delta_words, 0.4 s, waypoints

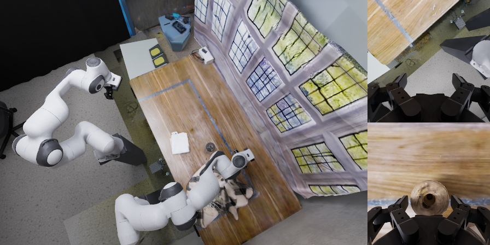R 402 1392 143, 30 94 16, 46 0 -89, 81. L -457 1173 550, -1 100 -4, -24 -4 -97, 85. Camera 1478, 0 96 28, 100 0 0

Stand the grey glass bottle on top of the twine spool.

R up 4 tipaway 0 open 4 L right 0
